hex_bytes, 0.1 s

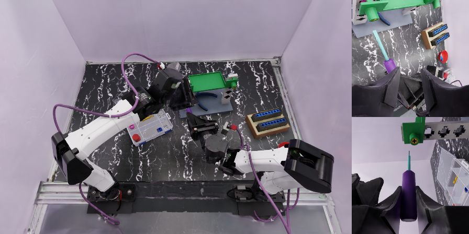R 41 729 435, -21 3 98, -2 100 -3, 22. L 41 657 457, 53 59 60, 81 -57 -16, 34. Camera 939, -2 86 51, 100 2 0

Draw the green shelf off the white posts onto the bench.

800800800800800800FFF7F981F87F7987F18D29AF
